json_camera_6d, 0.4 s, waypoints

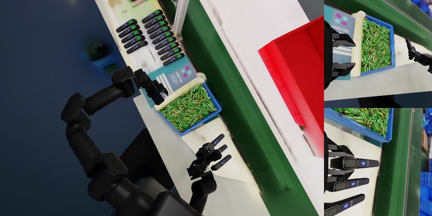R 288 236 1120, 52 -38 77, 63 78 -4, 33. L 3 -65 1056, 47 35 81, -77 62 18, 45. Camera 1215, 0 -5 -100
{"right": {"position": [0.288, 0.236, 1.120], "rotation": [0.581, -0.506, -0.637, 0.630, 0.776, -0.042], "gripper": 0.033}, "left": {"position": [0.003, -0.065, 1.056], "rotation": [0.438, 0.707, -0.556, -0.768, 0.615, 0.177], "gripper": 0.045}}

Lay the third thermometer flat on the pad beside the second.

{"right": {"position": [0.286, 0.242, 1.147], "rotation": [0.628, -0.460, -0.628, 0.559, 0.828, -0.047], "gripper": 0.000}, "left": {"position": [0.003, -0.065, 1.056], "rotation": [0.440, 0.707, -0.554, -0.768, 0.616, 0.177], "gripper": 0.046}}
